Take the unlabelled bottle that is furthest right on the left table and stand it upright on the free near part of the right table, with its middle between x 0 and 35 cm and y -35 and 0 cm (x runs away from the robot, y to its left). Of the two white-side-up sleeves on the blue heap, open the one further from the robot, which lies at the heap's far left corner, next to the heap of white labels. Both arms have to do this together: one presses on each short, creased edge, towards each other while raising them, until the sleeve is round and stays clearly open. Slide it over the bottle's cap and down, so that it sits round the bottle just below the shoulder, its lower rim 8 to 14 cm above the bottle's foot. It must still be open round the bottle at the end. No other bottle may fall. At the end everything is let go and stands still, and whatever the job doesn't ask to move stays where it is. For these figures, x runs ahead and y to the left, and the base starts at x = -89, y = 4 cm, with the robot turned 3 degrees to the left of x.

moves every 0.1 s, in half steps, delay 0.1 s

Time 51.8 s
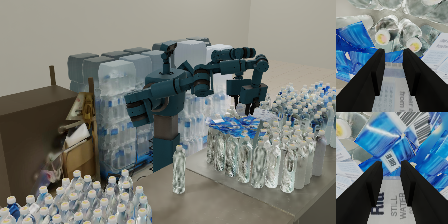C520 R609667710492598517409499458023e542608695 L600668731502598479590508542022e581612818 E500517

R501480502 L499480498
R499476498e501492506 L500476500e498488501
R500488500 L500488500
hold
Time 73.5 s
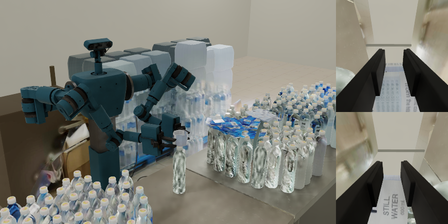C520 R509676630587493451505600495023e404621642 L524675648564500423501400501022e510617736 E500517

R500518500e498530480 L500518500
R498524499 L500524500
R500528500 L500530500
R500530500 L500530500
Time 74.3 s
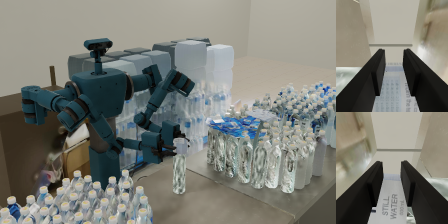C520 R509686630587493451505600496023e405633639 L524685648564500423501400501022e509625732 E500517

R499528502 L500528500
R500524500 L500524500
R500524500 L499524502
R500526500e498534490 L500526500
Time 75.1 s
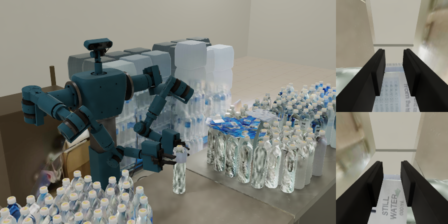C520 R509696630587493451505600496023e405644637 L524695648564500423501400501022e508633730 E500517

R500520500 L500518500
R499518502 L498518499e485510493
R499516502e495526491 L498516499e485508493
R500514500e493526489 L497514500
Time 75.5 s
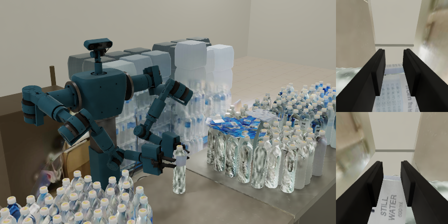C520 R509700631587493452505600495023e405647637 L524699648564500423501400501022e507636729 E500517

R500514497 L499514502
R500512500 L500512500
R500508500 L500508500
R500508500 L500508500
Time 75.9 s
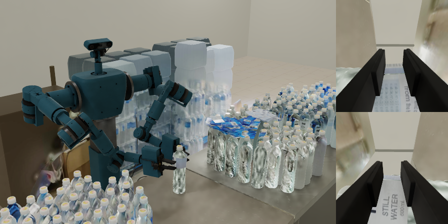C520 R509702630587493451505600495023e404651636 L524702648564500423501400501022e506638728 E500517

R500508500 L500508500
R500508500e493518492 L500508500
R499506502e492518491 L500506500
R498508499 L500506500
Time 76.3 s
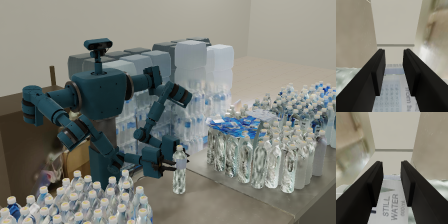C520 R509704630587493451505600496023e404653635 L524703648564500423501400501022e506640728 E500517

R500506500 L500506500
R500504500 L500506500
R500504500 L500504500
R500504500 L500504500e490498497
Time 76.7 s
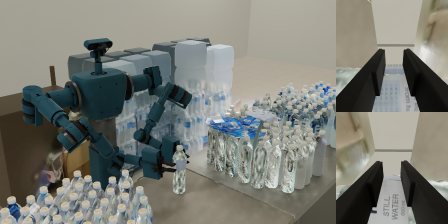C520 R509705630587493451505600495023e404655635 L524704648564500423501400501022e505640728 E500517

R500504500 L500504500e490498497
R500504500 L498504499
R500504500e493514492
R500504500e493516492 L500504500
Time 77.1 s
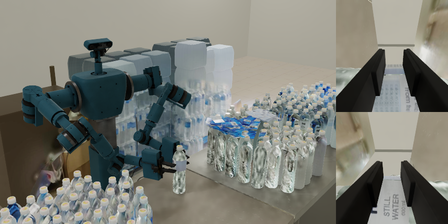C520 R509706630587493451506600495023e403656635 L524705648564500423501400501022e504641728 E500517

R498506499 L500504500
R498504499 L500504500
R500504500 L500504500
R500504500 L499504502
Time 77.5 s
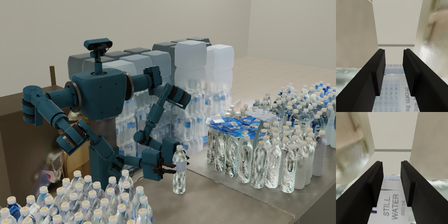C520 R509707630587493451505600495023e403658634 L524706648564500423501400501022e504642727 E500517

hold
hold
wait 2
R495498493 L506500505
R489500488 L511498512
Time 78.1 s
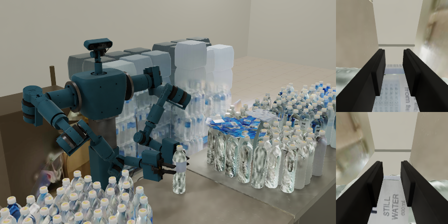C520 R508708629587493451506600496023e402658633 L524707648564500423501400501022e505642728 E500517

R483496483501500498521 L509496518500500500521
R480494484501500498521 L510494523500500500521
R484494487500500500510 L507496516500500500510
R486494499500500500529 L497494513501500498529
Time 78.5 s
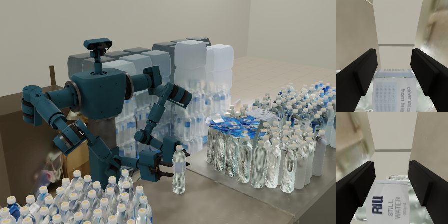C520 R505707627587493451506600496049e400657631 L526706652564500423501400501049e506640728 E500517

R485492506500500500529 L490492515500500500529
R484492507500500500517 L490490512500500500517
R485492506 L491492511
R488492506 L491492511
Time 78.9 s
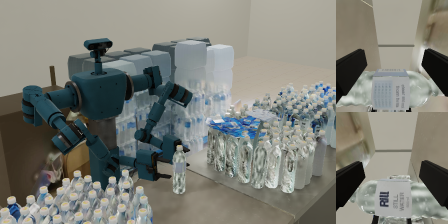C520 R501705629587493451506600497072e399655630 L524704655564500423500400500072e506639728 E500517

R489492504 L491494511
R489494504 L492494509
R491496505 L494494508
R492496504 L495494506
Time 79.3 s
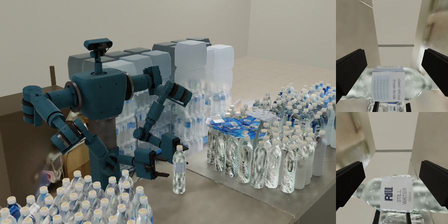C520 R500704630587493451506600497072e399655629 L523704657564500423500400500072e505638728 E500517

R493494502 L495496506
R493494502 L495496506
R493496502 L495496506
R493498502 L496496505
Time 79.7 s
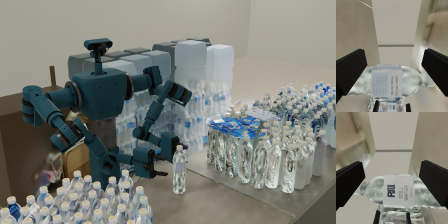C520 R498703630587493451506600497072e399654629 L522703658564500423500400500072e505637728 E500517

R496498502 L496496505
R496496502 L497496503
R494496501 L497498503
R496498502 L497498503
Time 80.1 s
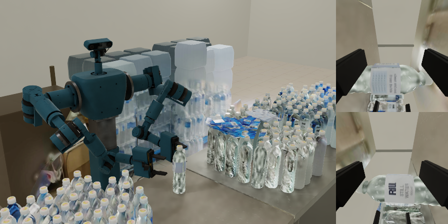C520 R497703631587493451506600497072e398654629 L522702659564500423500400500072e505637728 E500517

R496498502 L497498503
R497496500 L497496503
R497496500 L496496505
R496498502 L496498505
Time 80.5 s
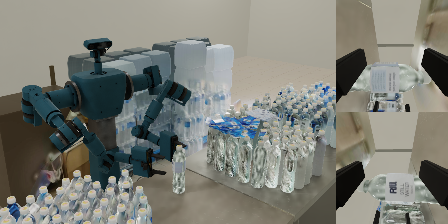C520 R496703631587493451506600497072e398653629 L521702660564500423500400500072e505637728 E500517

R496498502 L497498503
R496498502 L497496503
R496496502 L497496503
R497498500
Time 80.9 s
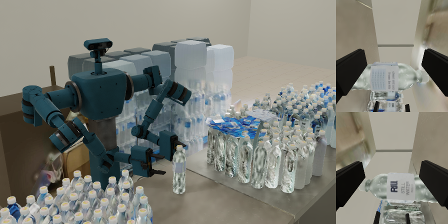C520 R496702632587493451506600497072e398653629 L521702660564500423500400500072e505636728 E500517

hold
Le509504502
Le509504502
hold
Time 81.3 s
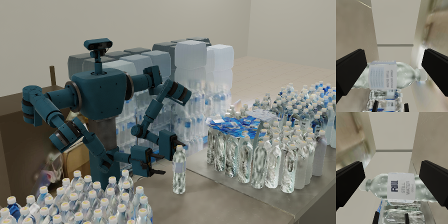C520 R496702632587493451506600496072e398653628 L520701660564499423500400501072e505636728 E500517

hold
hold
hold
hold
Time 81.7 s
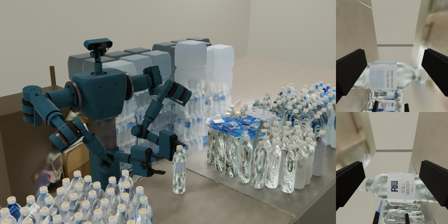C520 R495702632587493451506600496072e398653628 L520701660564500423500400501072e505637728 E500517

hold
hold
hold
hold
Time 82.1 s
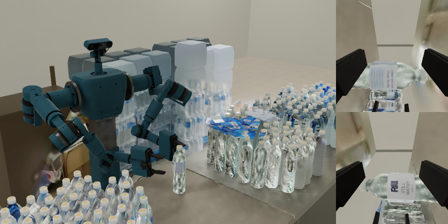C520 R495702632587493451506600496072e398653628 L520701660564500423500400501072e505637728 E500517

hold
hold
hold
hold
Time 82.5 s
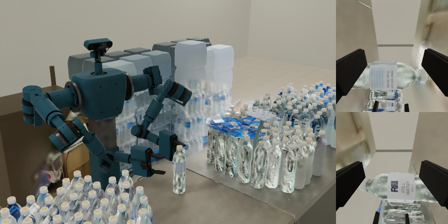C520 R495702632587493451506600496072e398653628 L520701660564500423500400501072e505637728 E500517

done
